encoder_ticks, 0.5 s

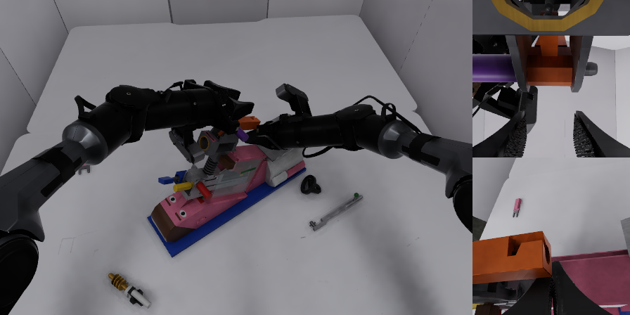R joints 12 118 -83 79 38 -55, 474 -33 184, 41 77 -49, 39 -63 -67, 0. L joints -23 109 -91 -76 36 -92, 468 -8 285, 47 -80 -37, 86 51 -1, 35. Camera 7 37 688, 63 -5 -77, -8 -100 0
2188,3387,1104,2943,2486,1426,0,1789,3286,1014,1188,2458,1002,35

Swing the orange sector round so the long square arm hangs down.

2179,3351,1169,2979,2496,1377,0,1789,3286,1014,1188,2458,1002,36
